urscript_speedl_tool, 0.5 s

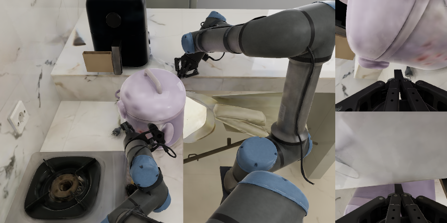R 45 763 913, -52 74 -42, 79 23 -57, 0. L -140 769 642, -25 43 87, 44 85 -29, 1. Camera 761, 0 73 69, 100 0 0

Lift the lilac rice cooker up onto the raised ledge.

speedl(in_tool([0.002, -0.010, 0.008, -0.03, -0.02, -0.05]), a=5) # right
rq_move(254) # right
speedl(in_tool([0.008, 0.006, 0.005, 0.01, -0.02, -0.01]), a=5) # left
rq_move(255) # left
